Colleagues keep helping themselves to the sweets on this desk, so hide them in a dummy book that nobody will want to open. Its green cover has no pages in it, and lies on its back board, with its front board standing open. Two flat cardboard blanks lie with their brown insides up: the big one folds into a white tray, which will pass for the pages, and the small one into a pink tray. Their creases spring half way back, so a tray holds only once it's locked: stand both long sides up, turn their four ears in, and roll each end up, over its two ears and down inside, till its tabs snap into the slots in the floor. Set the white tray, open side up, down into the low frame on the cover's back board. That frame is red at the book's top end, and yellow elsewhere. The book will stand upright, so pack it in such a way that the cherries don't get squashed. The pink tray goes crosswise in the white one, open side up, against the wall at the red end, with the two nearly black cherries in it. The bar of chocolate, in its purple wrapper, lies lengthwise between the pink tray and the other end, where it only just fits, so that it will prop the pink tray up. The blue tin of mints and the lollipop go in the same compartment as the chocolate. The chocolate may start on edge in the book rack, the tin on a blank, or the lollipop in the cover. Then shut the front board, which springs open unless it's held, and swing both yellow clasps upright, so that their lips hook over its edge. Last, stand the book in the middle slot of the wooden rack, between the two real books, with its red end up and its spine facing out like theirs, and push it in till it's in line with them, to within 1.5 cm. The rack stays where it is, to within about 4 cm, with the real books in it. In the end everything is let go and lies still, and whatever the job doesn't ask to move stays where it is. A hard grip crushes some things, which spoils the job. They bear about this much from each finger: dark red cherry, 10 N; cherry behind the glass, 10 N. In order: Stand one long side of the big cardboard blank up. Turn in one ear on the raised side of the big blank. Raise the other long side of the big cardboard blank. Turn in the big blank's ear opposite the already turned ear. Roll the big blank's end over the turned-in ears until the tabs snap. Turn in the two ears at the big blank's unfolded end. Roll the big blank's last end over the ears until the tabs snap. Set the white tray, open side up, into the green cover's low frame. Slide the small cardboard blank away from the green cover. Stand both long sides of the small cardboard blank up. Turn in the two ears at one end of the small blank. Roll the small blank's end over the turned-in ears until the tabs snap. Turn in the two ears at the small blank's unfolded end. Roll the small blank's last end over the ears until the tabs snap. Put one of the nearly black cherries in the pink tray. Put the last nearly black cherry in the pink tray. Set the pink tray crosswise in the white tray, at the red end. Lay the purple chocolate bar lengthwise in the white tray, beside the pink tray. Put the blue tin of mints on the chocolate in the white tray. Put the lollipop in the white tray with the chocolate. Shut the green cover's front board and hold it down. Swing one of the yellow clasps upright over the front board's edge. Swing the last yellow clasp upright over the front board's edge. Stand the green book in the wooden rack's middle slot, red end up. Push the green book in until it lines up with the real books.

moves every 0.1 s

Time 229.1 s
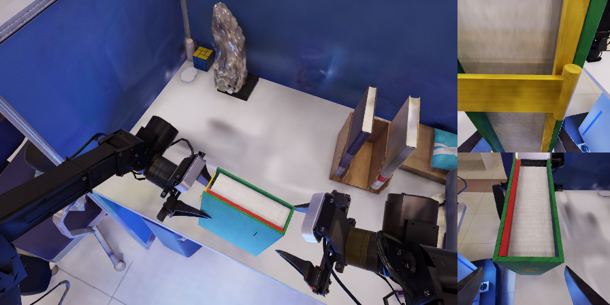C559 R526630288421548538543500590086 L496646305585531457455499411056

R486505513
R490507511500502500500
R491509510
R492508509
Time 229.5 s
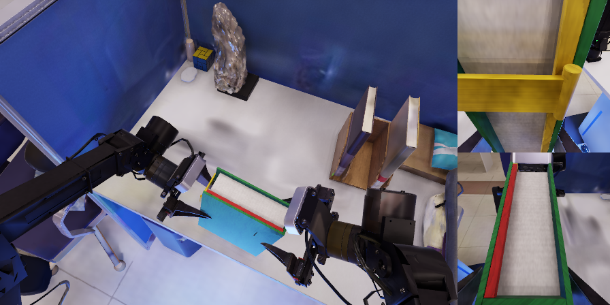C559 R520631291421547538543500590086 L496646305585531457455499411056

R494506508
R496507507
R496507506
R497508506
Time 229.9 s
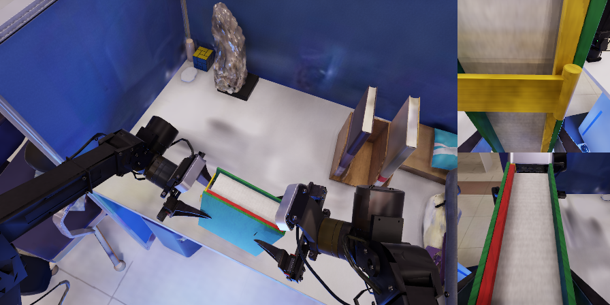C559 R518632292421547538544500590086 L496646305585531457455499411056

R496508506
R497508506
R499506505
R501504504
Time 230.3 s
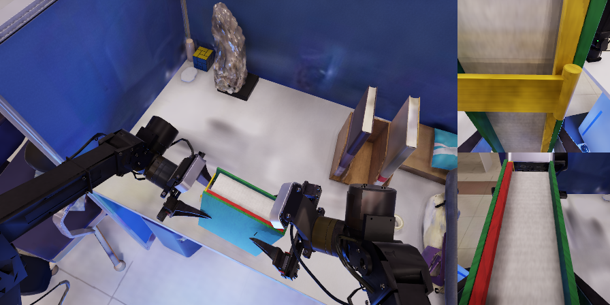C559 R516633293421547538544500590086 L496646305585531457455499411056

R502504502
R502504502
R502504502
R502504503
R501503502
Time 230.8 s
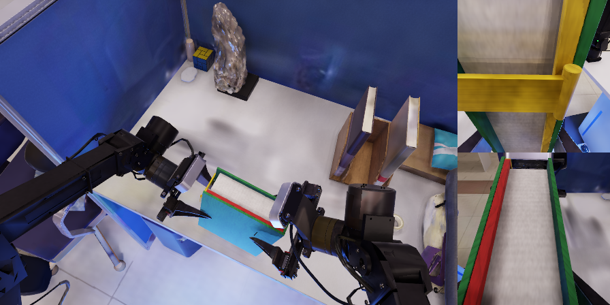C559 R516634294421548539544500590086 L496646305585531457455499411056

R501502501
hold
hold
hold
R500500500500500500460
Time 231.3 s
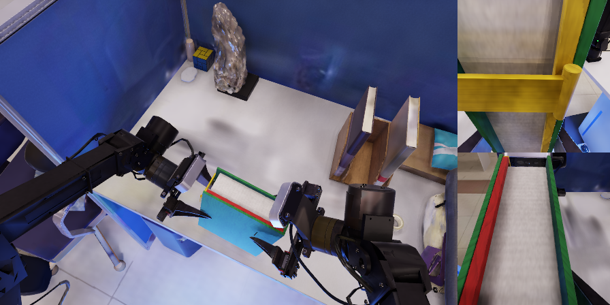C559 R517634294422548539545500589079 L496646305585531457455499411056

R500500500500500500460
R500500500500500500460
R500500500500500500460
R500500500500500500460
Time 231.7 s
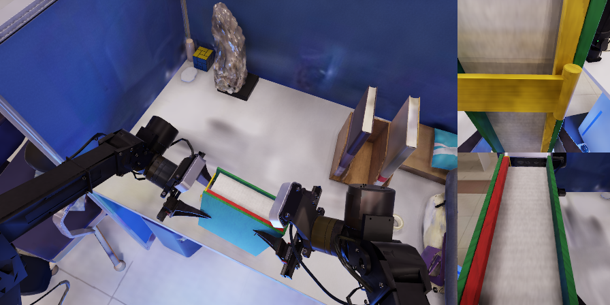C559 R517634294421548539545500589056 L496646305585531457455499411056

R500500500500500500460
hold
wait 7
L500500500500500500532
L500500500500500500532
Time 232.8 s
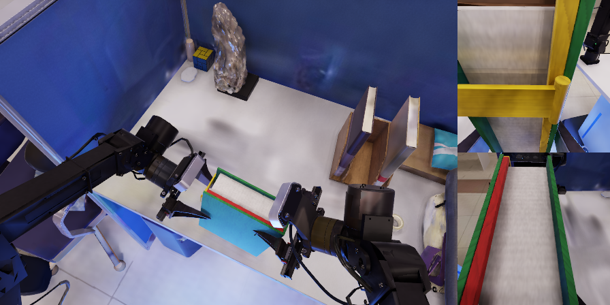C559 R517636294423550539546501589056 L496644304586526455454499411070

L500504501501499502527
R495488499503497504490 L499516504504497507508
R493485499504496505490 L499516504504497508500
R494486500504497504490 L499513504503497507500
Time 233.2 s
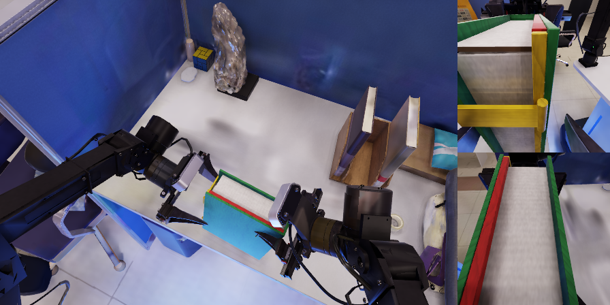C559 R517636294423551539546502589056 L496644304586527456454500411086

R496490500503498503490 L499509504502498505500
R498495500 L499505502501499503500
R499498500 L499503501
L489499507
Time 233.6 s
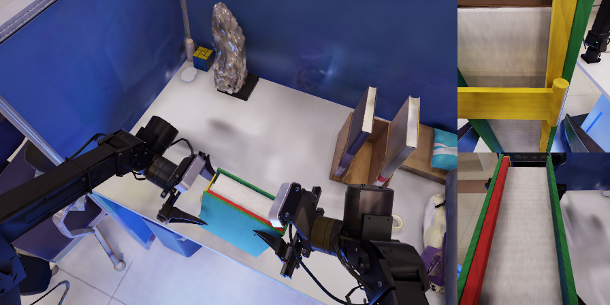C559 R517635294422549539545501589056 L496645305585530457455499411086

L479494512
L472493515
L471494513
L472493510499500500500
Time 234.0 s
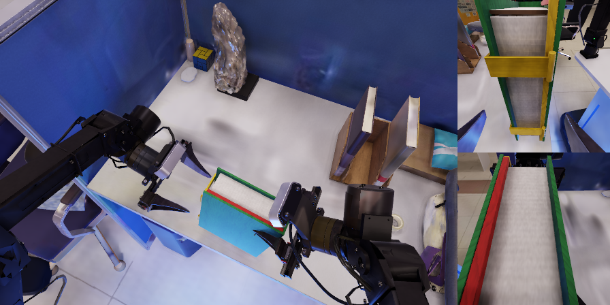C559 R517635294422549539545501589056 L485642311585532458456500410086

L472492507499498500500
R516499500500507500490 L471495504499493502500
R531499501499514499490 L470497500500488504500
R529501502499514498490 L480497500501490503500
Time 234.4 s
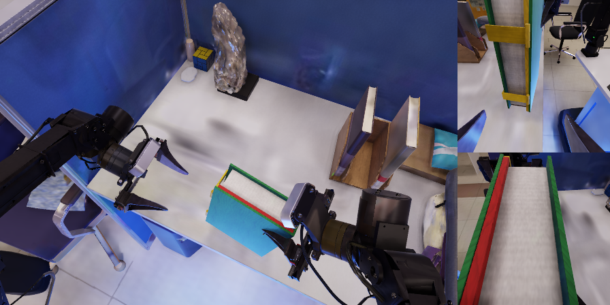C559 R522633294425547546553501585056 L474640311588535467465498406086

R531506504498515497490 L482499501501489504500
R536507503497518498490 L479503499500486506500
R531507503497515497490 L483501500501489505500
R534506504498516496490 L493499503501494502500
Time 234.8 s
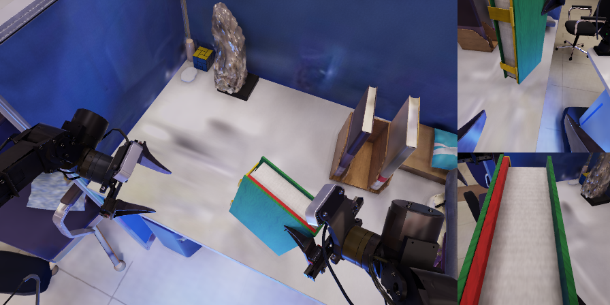C559 R533633295434549557566502575056 L468640310589540480478498402086

R537506503498518497490 L499503502
R532506503498516497490 L500502501
R535505505498517496490
R539505504498519497490
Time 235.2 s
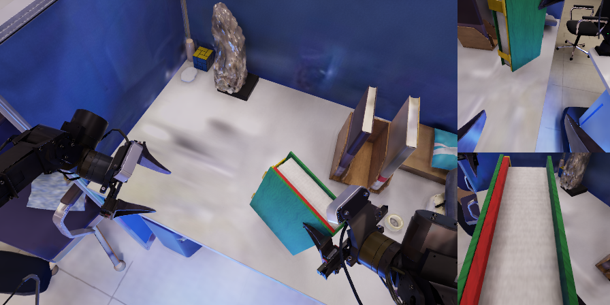C559 R543633295445550567578503562056 L468640311589540480479498402086

R534505503498516497490
R537505505498518496490
R540505504498519496490
R534505503498516496490
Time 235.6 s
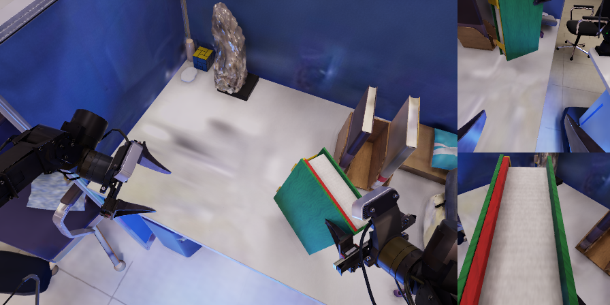C559 R552633296456551574587504549056 L468640311589540480479498402086

R539505504498518495490
R542504503498520496490
R536503503498517496490
R538503503498518495490
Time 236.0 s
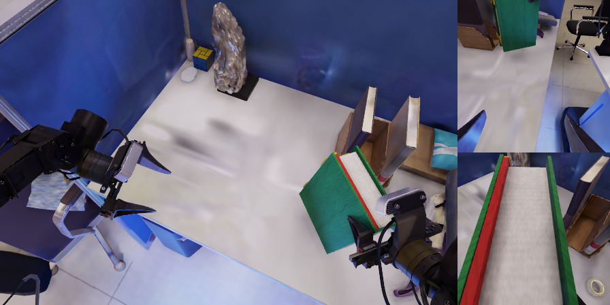C559 R564633296471554579595503532056 L468640311589540480479498402086

R537502503498518496490
R538501504499518496490
R531500504500514495490
R527501504500512495490
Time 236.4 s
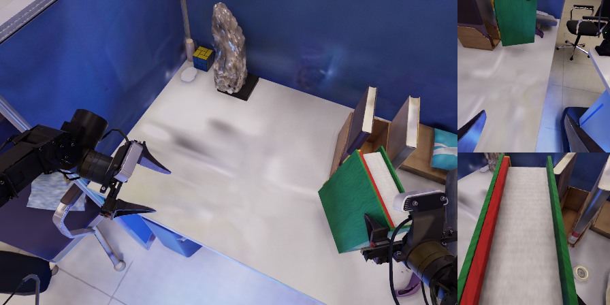C559 R573633297484555582598504517056 L468640311589540480479498402086

R525500503500511495490
R526500503499511495490
R526500503499511495490
R524501503499511495490
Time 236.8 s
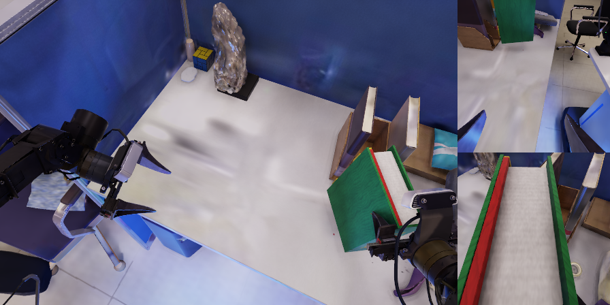C559 R577633297489556582599503511056 L468640311589540480479498402086

R522501502499510495490
R522500502500510495490
R523499503500510495490
R522499503500509495490
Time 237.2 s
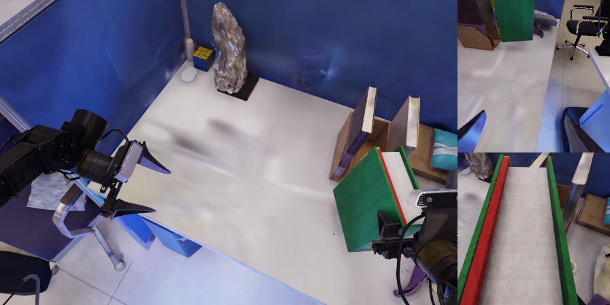C559 R579634297492556582600504507056 L468640311589540480479498402086

R519500502500507495490
R516499502500506495490
R514499502500506495490
R514499502500506495490
R514500502500506495490
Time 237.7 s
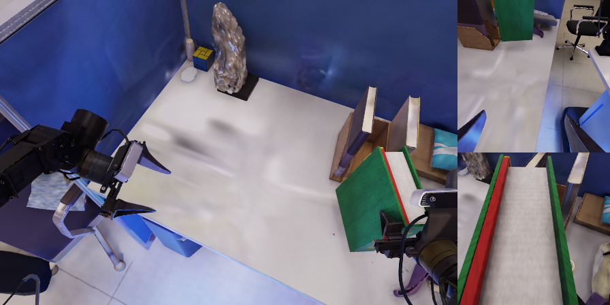C559 R580634297494557582600504505056 L468640311589540480479498402086

R514500502500506495490
R512499502500505495490
R507500501500503497490
R504500500
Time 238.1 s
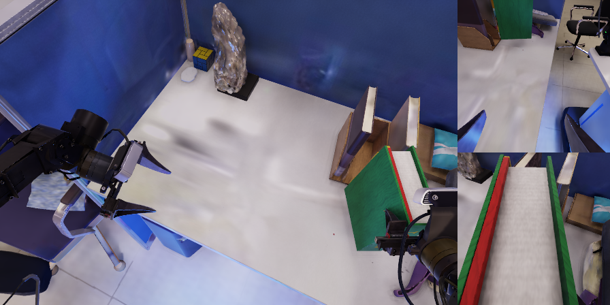C559 R583634298500557582600500500056 L468640311589540480479498402086

hold
hold
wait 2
R503500506
R506500512499500499490
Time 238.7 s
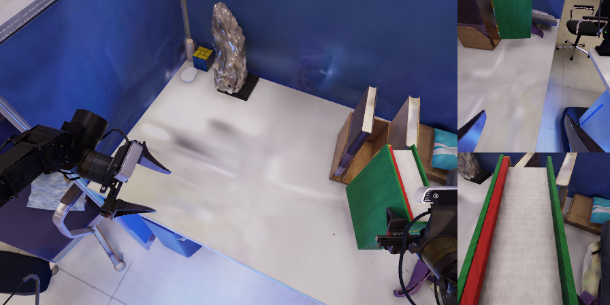C559 R584634299500557582600499500056 L468640311589540480479498402086

R507499515
R506498514
R504498512
R505499511
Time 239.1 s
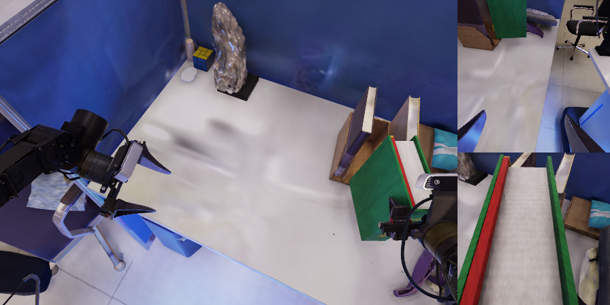C559 R587634304501557582600499500056 L468640311589540480479498402086

R507498507
R509498504
R502498503500504501490
R496499504500508501490
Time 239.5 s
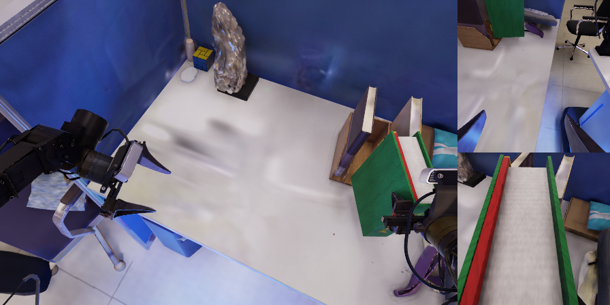C559 R589634306501557582600499499056 L468640311589540480479498402086

R495499505500512500490
R495498505501513500490
R496497505501512500490
R497497505501511500490
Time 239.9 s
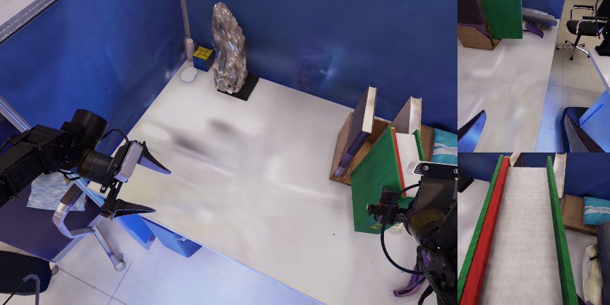C559 R585634309513558581599499485056 L468640311589540480479498402086

R498497505501510500490
R498497505501510500490
R499497506501510500490
R500497506501510500490
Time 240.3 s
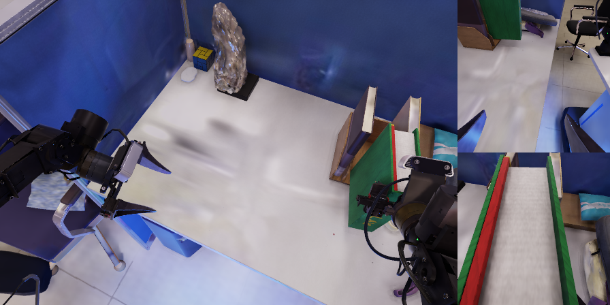C559 R583635311520558579597500476056 L468640311589540480479498402086

R502496504501507500490
R501495503501505499490
R499495503501503499490
R498497503501503499490
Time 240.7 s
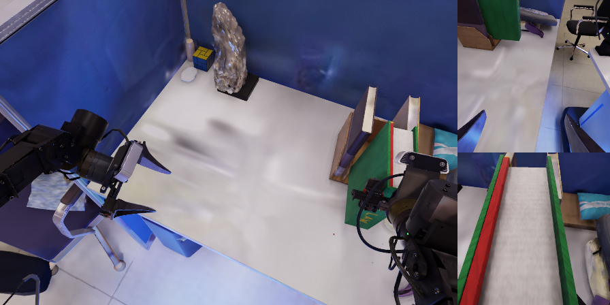C559 R582634313522558578596500473056 L468640311589540480479498402086

R497497503
R499497502
R501497501
R502496501
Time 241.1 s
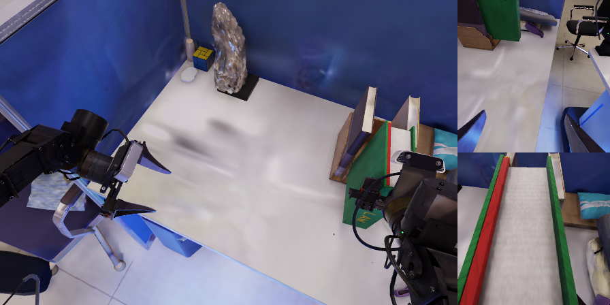C559 R581634313523558578596500472056 L468640311589540480479498402086

R502496501
R502496501
R502497501
R502497501
R501498500
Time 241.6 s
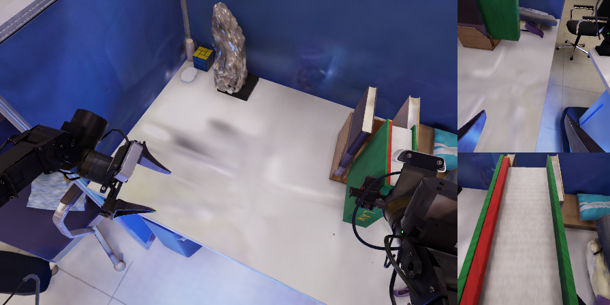C559 R581634313524557578596500471056 L468640311589540480479498402086

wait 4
R501504501
R501508503
R502512504501500499490
R502515503
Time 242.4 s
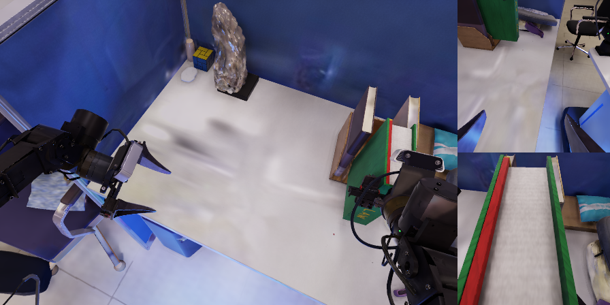C559 R581635315524556579596500471056 L468640311589540480479498402086

R502515503
R503512504
R503511505501500499490
R503512505
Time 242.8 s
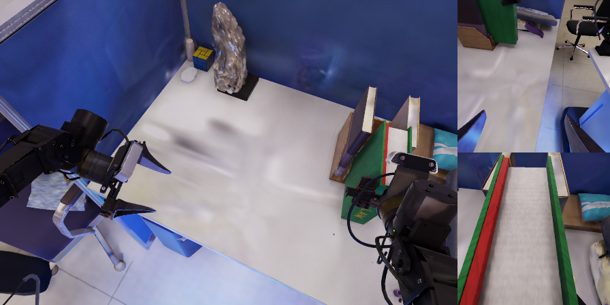C559 R582639316525555580596500471056 L468640311589540480479498402086

R503512505
R503510504
R502509503
R502509503501499499490
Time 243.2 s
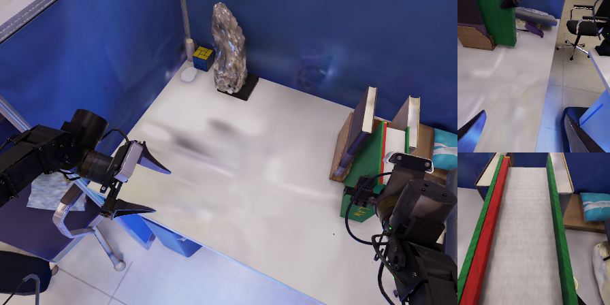C559 R583642318525555580596500471056 L468640311589540480479498402086

R503509503
R503509503
R501506501
R500504500
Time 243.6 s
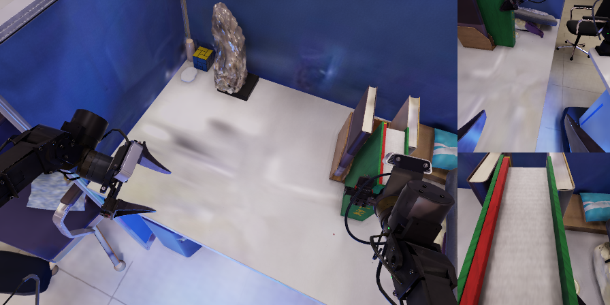C559 R584644319525554580596499470056 L468640311589540480479498402086

R499503499
R499503499
R499503499
R499503500
R500502500
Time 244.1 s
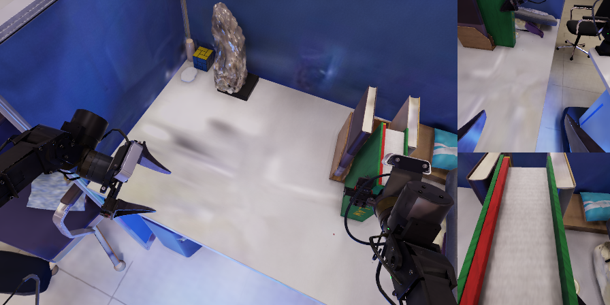C559 R584644319525554580596499471056 L468640311589540480479498402086

hold
hold
hold
hold
R500501500500500500514
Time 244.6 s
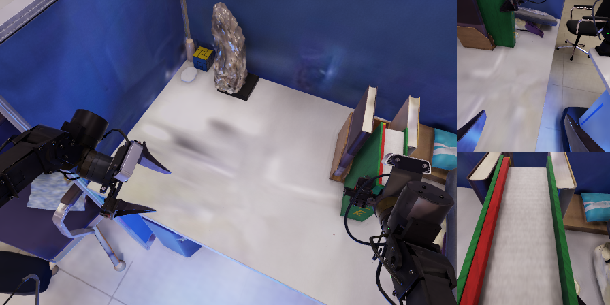C559 R584644319525554580596499471056 L468640311589540480479498402086

R500501499500500500513
R500502499499500500511
R498513494494500502500
R498515494493500502500
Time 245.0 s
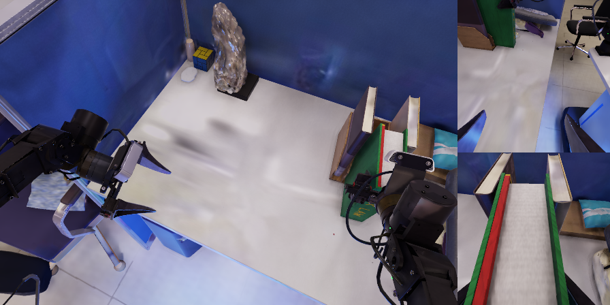C559 R584642320525551582596499471067 L468640311589540480479498402086

R498511496495500502500
R499507498
R499504499
R496502488
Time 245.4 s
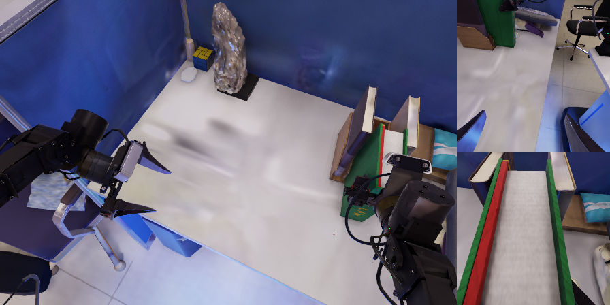C559 R583644319525554580596499471067 L468640311589540480479498402086

R492500477
R490498471
R490497471
R491511474503500499500
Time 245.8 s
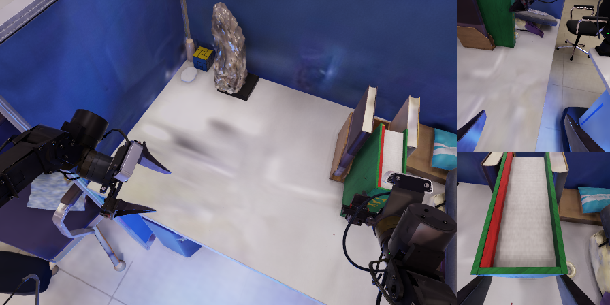C559 R580644308525554581596499471067 L468640311589540480479498402086

R492523478505500499500
R495530488508500498500
R498525495510499497500
R500518500510499497500
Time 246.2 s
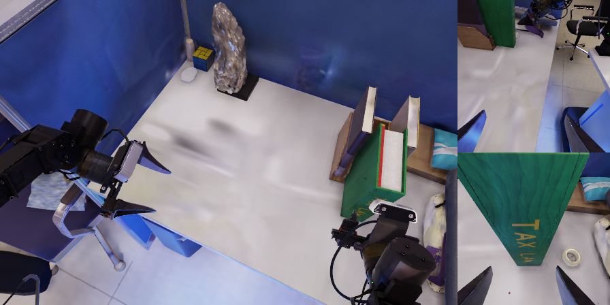C559 R578655302525549584596499472067 L468640311589540480479498402086

R500509501506499498500
R499507501505500499500
R499509499505500499500
R499513498504500499500
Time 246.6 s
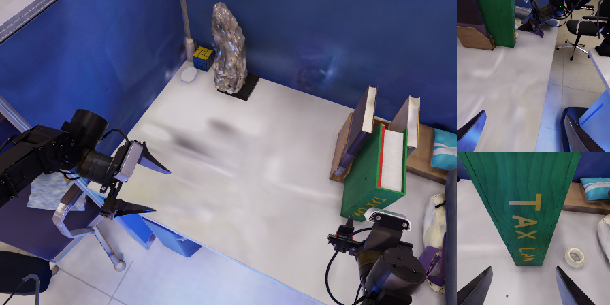C559 R578661302525543587596500472067 L468640311589540480479498402086

R500509499504500499500
R500506500504499499500
R499506500503499499500
R499507499
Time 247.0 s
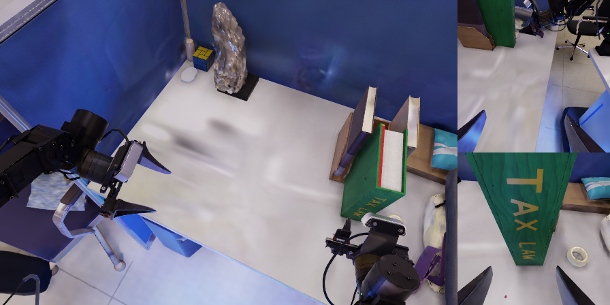C559 R578664302525540588596500473067 L468640311589540480479498402086

R499507499502500500500
R499506499
R500503499
hold
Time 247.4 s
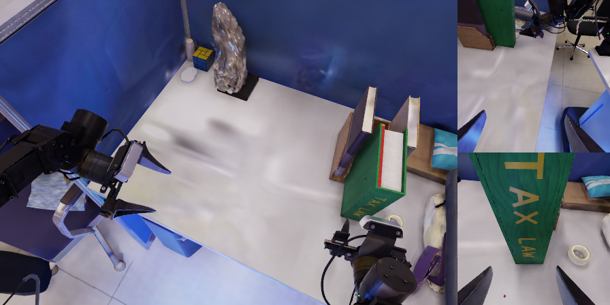C559 R578665302525539589596500473067 L468640311589540480479498402086

hold
hold
hold
hold
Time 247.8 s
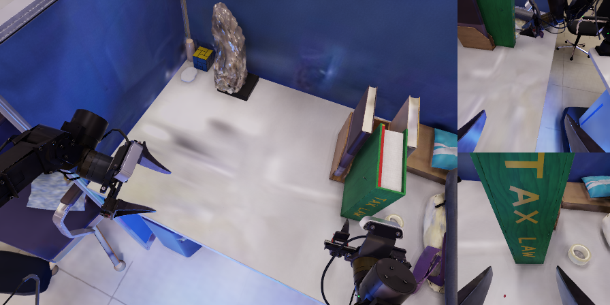C559 R578665302525538589596500473067 L468640311589540480479498402086

hold
hold
R500503501501500500460
R500506502501500500460
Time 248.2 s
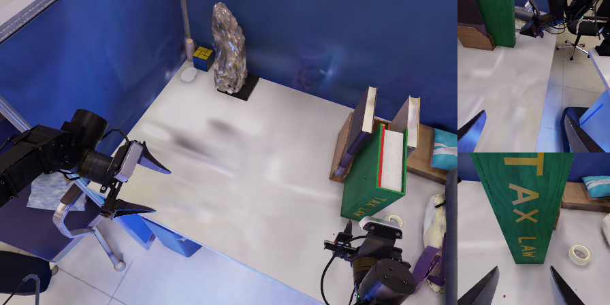C559 R578666302525538589596500473045 L468640311589540480479498402086

R500508502500500500460
R500507503500500500476
R501507503501500499488
R501506503
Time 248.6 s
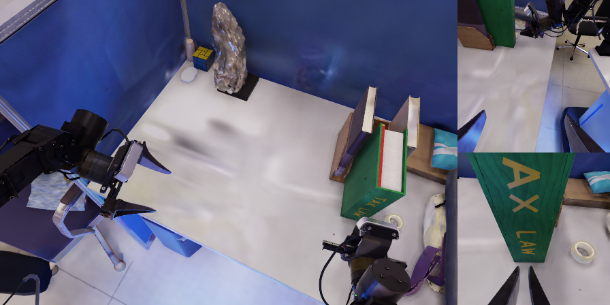C559 R578670303525538589596500473011 L468640311589540480479498402086

R502507508
R504508513
R505505517
R505501519
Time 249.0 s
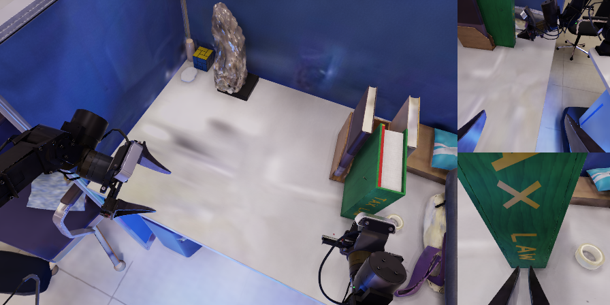C559 R580673307525538589596500473011 L468640311589540480479498402086

R505499521
R506499522
R507499523
R507498524
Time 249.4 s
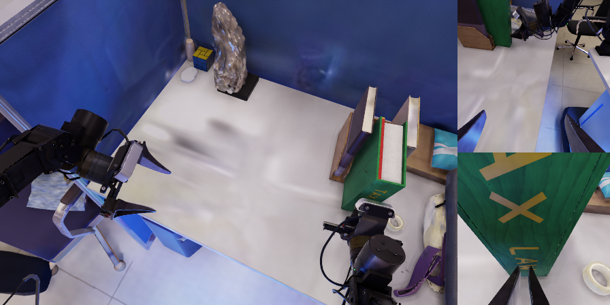C559 R582673316525537589596500473011 L468640311589540480479498402086

R507498524
R506499524
R506501523
R506500523
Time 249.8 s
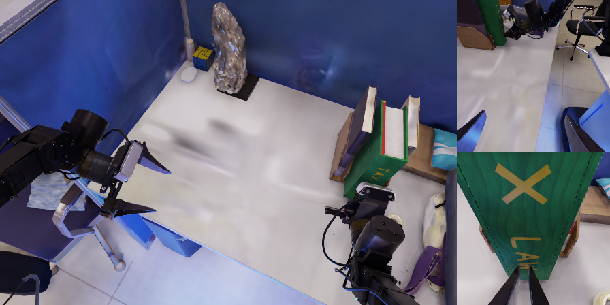C559 R584673325525537590596500473011 L468640311589540480479498402086

R504500514
R503500512
R503500513
R504500514
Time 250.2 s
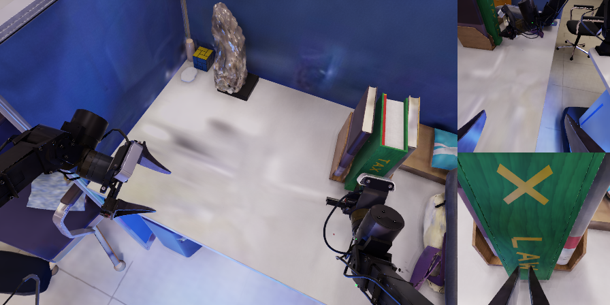C559 R586673330525537590596500473011 L468640311589540480479498402086

R502500509
R502500508
R502500508
R502499508
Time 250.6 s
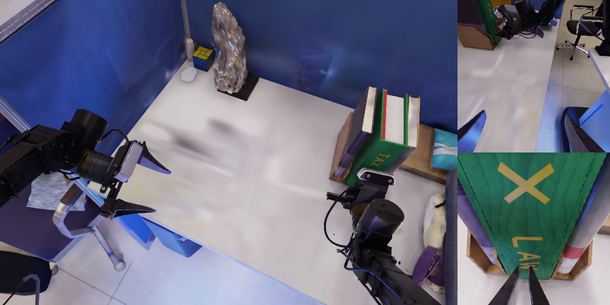C559 R587673333525537589596500473011 L468640311589540480479498402086

R502499508
R502499509
R501500507
R501499505
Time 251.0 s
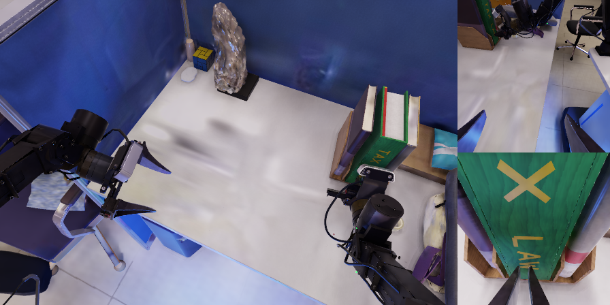C559 R587673335525537589596500473011 L468640311589540480479498402086

R501499503
R500499502
R500498502
R500498502
R500499502
R500499502
R500498502
R496497489500500500540
